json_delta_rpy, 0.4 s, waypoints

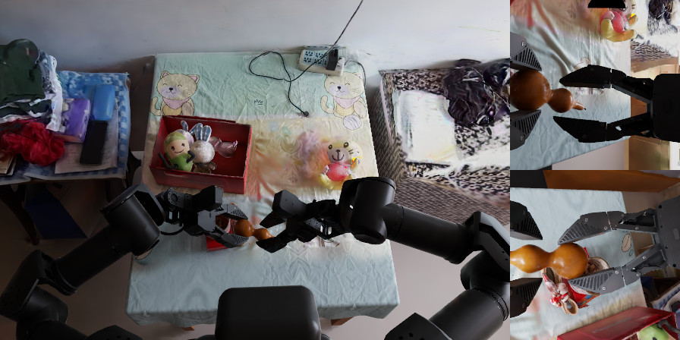R 349 -25 149, 6 61 -79, 97 -23 -10, 49. L 364 31 152, 0 -70 -72, -100 0 0, 50. Camera -3 18 1280, 43 -2 -90, -4 -100 1

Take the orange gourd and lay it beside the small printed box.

{"right": {"position": {"x": -4.2, "y": -44.6, "z": 43.0}, "rotation": {"roll": 0.2, "pitch": -0.1, "yaw": -3.4}, "grip": 0.54}, "left": {"rotation": {"roll": 0.1, "pitch": 0.0, "yaw": 0.0}, "grip": 0.08}}
